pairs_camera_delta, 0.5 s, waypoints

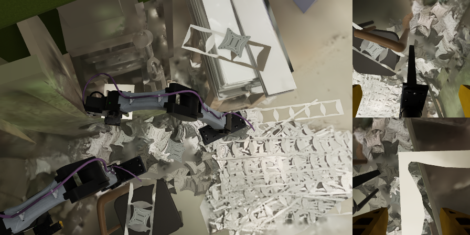R -274 -13 1016, -28 14 95, 7 -98 17, 47. L -448 336 837, 1 20 98, -52 -84 18, 93. Camera 1759, 0 -21 -98

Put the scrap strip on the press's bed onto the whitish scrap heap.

R: position x=+5 y=+5 z=+14 rotation rx=-0.3 ry=+0.7 rz=-2.0 grip=-1 | L: position x=+0 y=-1 z=+0 rotation rx=+0.2 ry=-0.2 rz=+0.1
